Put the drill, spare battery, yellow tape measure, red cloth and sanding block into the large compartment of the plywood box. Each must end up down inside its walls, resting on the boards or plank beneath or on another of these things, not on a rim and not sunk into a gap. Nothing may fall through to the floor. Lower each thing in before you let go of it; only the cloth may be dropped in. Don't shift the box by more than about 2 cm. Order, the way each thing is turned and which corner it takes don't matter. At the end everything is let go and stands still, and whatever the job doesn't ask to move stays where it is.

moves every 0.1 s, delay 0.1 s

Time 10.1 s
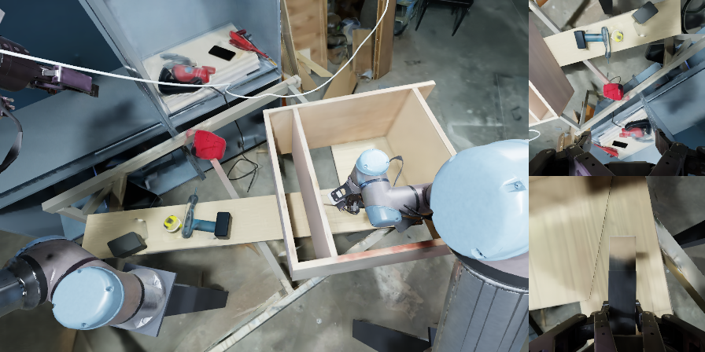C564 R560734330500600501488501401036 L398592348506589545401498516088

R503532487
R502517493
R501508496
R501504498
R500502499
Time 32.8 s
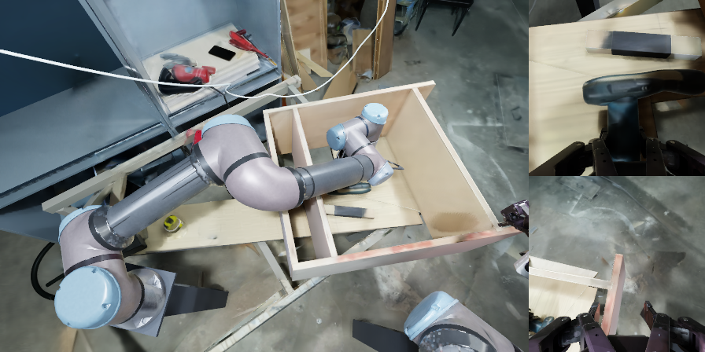C564 R629657282522596515532507406064 L572740364499598480400500504043

L500500500499500500540
L499503499499500500530
L498503499499500500515
L498503500500500500505
L498504500500500501505
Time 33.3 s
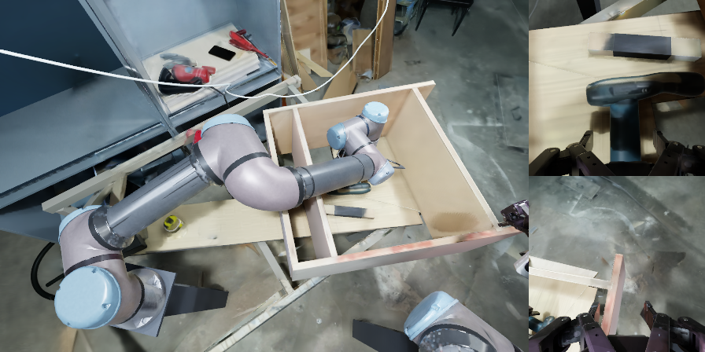C564 R629657282522596515532507406064 L573739364500598479400500504085

L498503500
L499503500
hold
hold
hold
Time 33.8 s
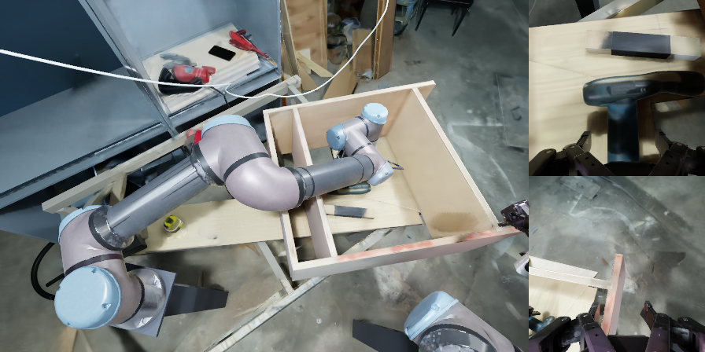C564 R629657282522596515532507406064 L572741364499598479400499504088

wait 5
L500496500
L499486501500499499500
L497472502501498497500
L494452503501497496500
L490433503502495494500
L484416502502494493500
